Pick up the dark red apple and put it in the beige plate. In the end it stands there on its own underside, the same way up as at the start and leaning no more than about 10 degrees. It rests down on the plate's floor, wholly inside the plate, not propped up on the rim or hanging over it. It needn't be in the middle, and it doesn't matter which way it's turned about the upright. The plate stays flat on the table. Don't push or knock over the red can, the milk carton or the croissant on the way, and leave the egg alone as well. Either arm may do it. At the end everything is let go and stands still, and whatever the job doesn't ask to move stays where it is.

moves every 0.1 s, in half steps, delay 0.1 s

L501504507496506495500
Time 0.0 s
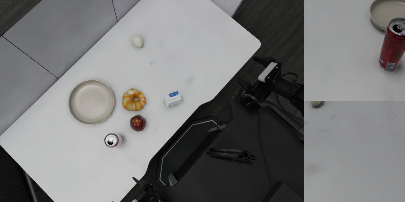C580 R594725316437549560568497574100 L475727212439558555565497576100

L504510514490510492500
L507512529480522487500
L509512542473532483500
L516500566468544480500
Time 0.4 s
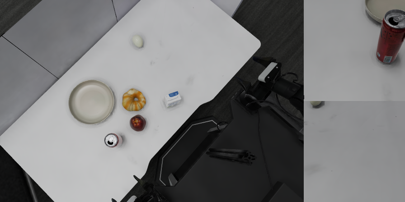C580 R594725316437549560568497574100 L476729215446564555571499571100

L521488582464552483500
L525480605464558487500
L530476624465562490500
L536484643466560495500
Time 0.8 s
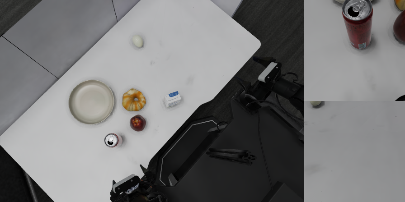C580 R594725316437549560568497574100 L480730230470581551589504546100

L538492655467558498500
L540520656465554501500
L537542653463550505500
L531566626460542506500
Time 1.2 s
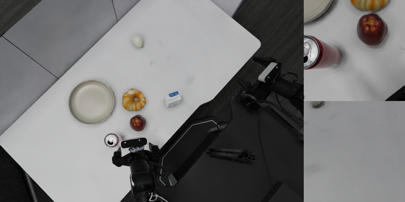C580 R594725316437549560568497574100 L488732255487592538599508514100

L521580603460534506500
L508578568467524507500
L500570546471518507500
L496552528478512506500
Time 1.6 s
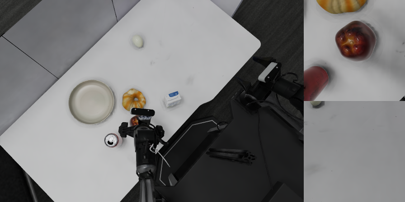C580 R594725316437549560568497574100 L492747270491598516599510494100

L495536518484508505500
L497518510492506502500
L499506506
L500500504
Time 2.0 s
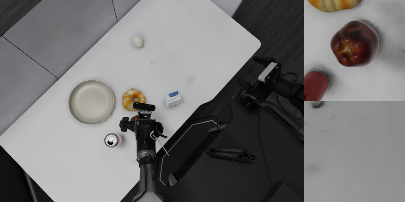C580 R594725316437549560568497574100 L492754272489599508599511489100

L500498504
L500498504
L500498504
hold
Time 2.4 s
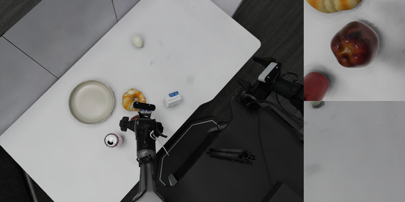C580 R594725316437549560568497574100 L492754272489599508599512489100

hold
hold
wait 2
L494528506
L490556515
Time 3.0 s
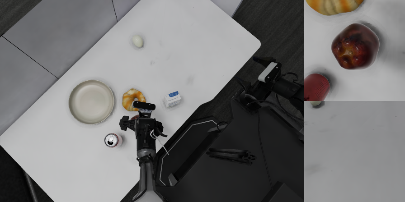C580 R594725316437549560568497574100 L492754273489599508599512488100

L489554512
L489564512
L487570511499498502500
L487576511
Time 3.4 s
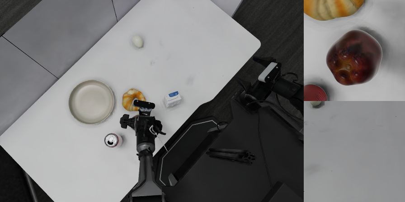C580 R594725316437549560568497574100 L491763275489599507598512487100

L487562507
L488552505
L490544501
L493540501
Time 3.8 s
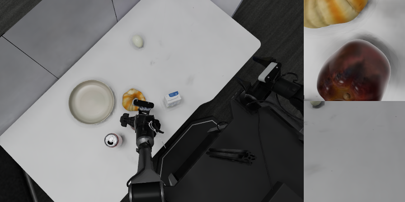C580 R594725316437549560568497574100 L490773277488599506598513486100

L494536499
L494530499
L493520496
L493518496
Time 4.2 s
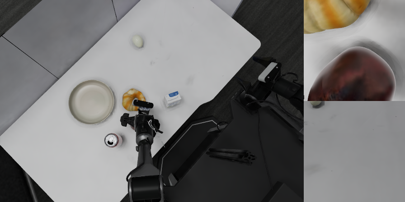C580 R594725316437549560568497574100 L489778278488599507598513486100

L493520496
L493522496
L494524494
L496518495
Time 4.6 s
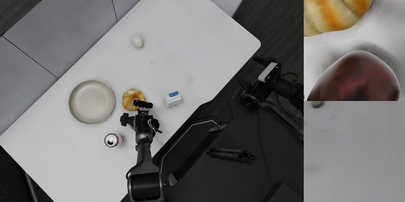C580 R594725316437549560568497574100 L489780278488599507598513486100

L497512494
L497508494
L497506494
L497506494
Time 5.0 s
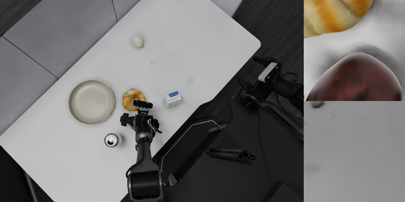C580 R594725316437549560568497574100 L488781278488599507598513486100

L497506494
L497504494
L497502496
hold
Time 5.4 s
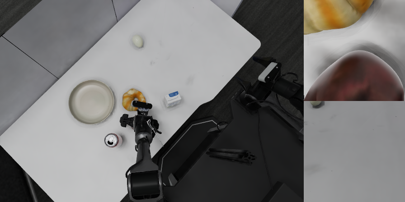C580 R594725316437549560568497574100 L488782277488599507598513487100

hold
hold
L500500500500500500462
L500500500500500500462
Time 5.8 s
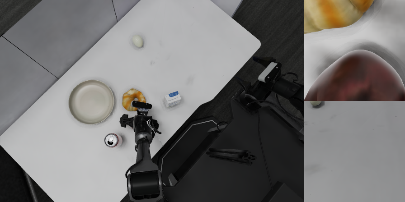C580 R594725316437549560568497574100 L488782277488599507598512487093

L500500500500498500477
L500500500500500500490
L500500500500500500491
L500500500500500500491
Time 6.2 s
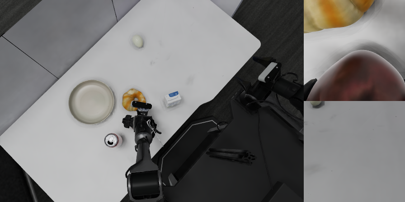C580 R594725316437549560568497574100 L488782277488599507599512488071

L496482498
L496466495
L481436494
L466412495
L432410511
L407418524
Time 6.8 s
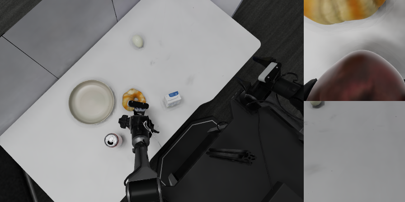C580 R594725316437549560568497574100 L483773277488599507598513488071

L388442539501498498490
L378464548501496498490
L377488554499476497490
L378502556499460497490
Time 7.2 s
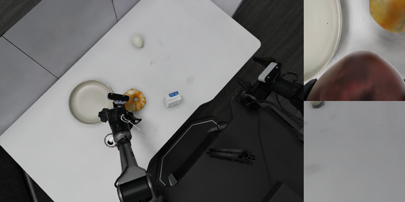C580 R594725316437549560568497574100 L463764284487599507599514492071

L392510555499452497490
L404514550499452497490
L427518542499466497490
L442520535499480497490
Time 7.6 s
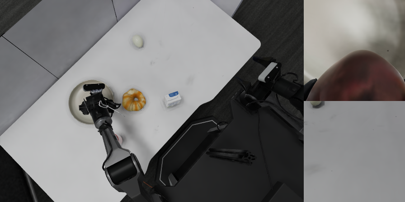C580 R594725316437549560568497574100 L444768293486599504598513516071

L464518524498492499490
L480514516
L492504510
L496496507
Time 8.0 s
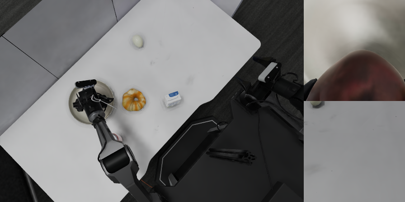C580 R594725316437549560568497574100 L437772296486599502597513522071

L498492504
L498490504
L501492503
L501492503
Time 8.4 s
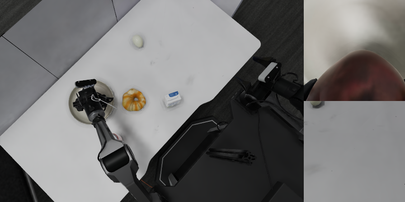C580 R594725316437549560568497574100 L437773296486599502597513522071

L501492503
L499494502
hold
hold
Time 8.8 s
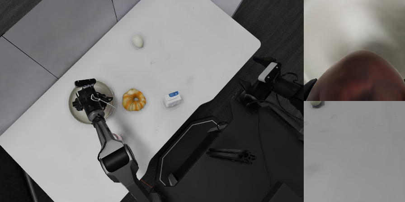C580 R594725316437549560568497574100 L437772297486599502597513522071

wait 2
L502516501
L502528501
L501530498
L501534498
L501532498
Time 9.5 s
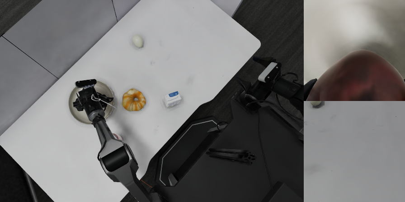C580 R594725316437549560568497574100 L437774297487599502597513522071

L500530500
L500528500
L501526498
L501526498
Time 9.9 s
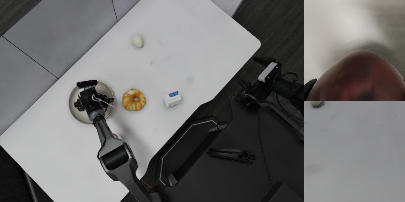C580 R594725316437549560568497574100 L437778297487599502597513521071

L499526497
L499520497
L499516497
L501512498
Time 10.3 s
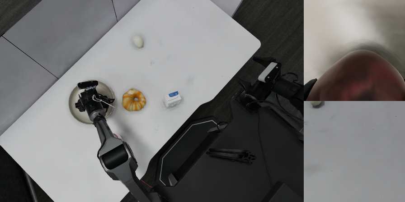C580 R594725316437549560568497574100 L437780297487599502597512521071

L501510498
L499510497
L499510497
L499508497
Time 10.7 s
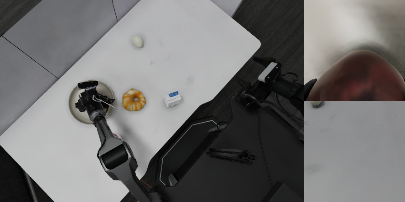C580 R594725316437549560568497574100 L437780297487599502597512522071

L501504498
hold
L498502499500500500530
L498502499500500500530
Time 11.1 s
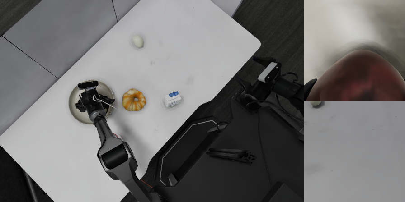C580 R594725316437549560568497574100 L437781297487599502597512522076

L500500500500500500519
hold
hold
hold
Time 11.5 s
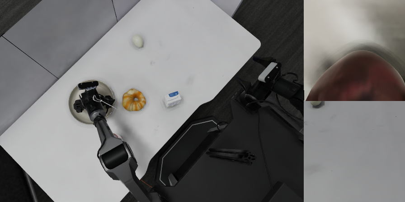C580 R594725316437549560568497574100 L437781297487599502597512522099

hold
L504474497
L508448498
L514408496504500514500
L517372498509500525500
L519378503510500528500
L520400502507500524500
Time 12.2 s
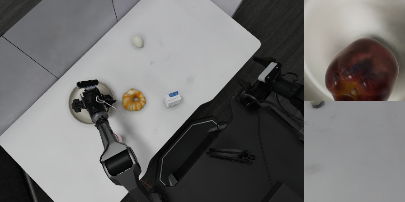C580 R594725316437549560568497574100 L438767296479598505595519523099

L514444499503500515500
L510476494499500506500
L507490495
L506494497
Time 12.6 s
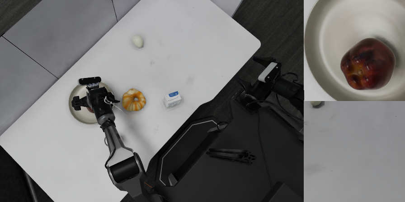C580 R594725316437549560568497574100 L439758297471595507593527523099

L506494497
L505494498
L505494498
L504494500
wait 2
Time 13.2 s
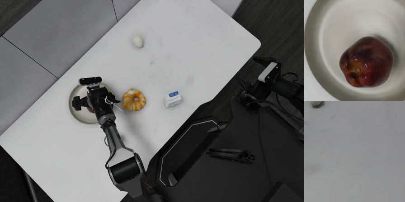C580 R594725316437549560568497574100 L440757297471595507593527523099

hold
hold
hold
hold
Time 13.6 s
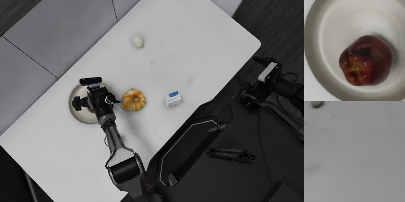C580 R594725316437549560568497574100 L440757296471595506594527523099

hold
hold
hold
hold
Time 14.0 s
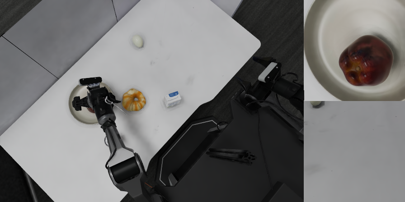C580 R594725316437549560568497574100 L440757296471595506594527523099

hold
hold
hold
hold
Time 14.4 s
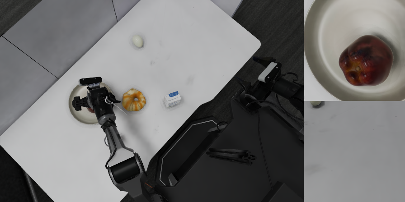C580 R594725316437549560568497574100 L440757296471595506594527523099

hold
hold
hold
hold
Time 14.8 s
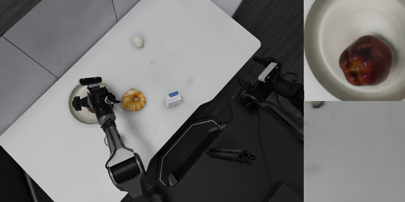C580 R594725316437549560568497574100 L440757296471595506593527523099

done
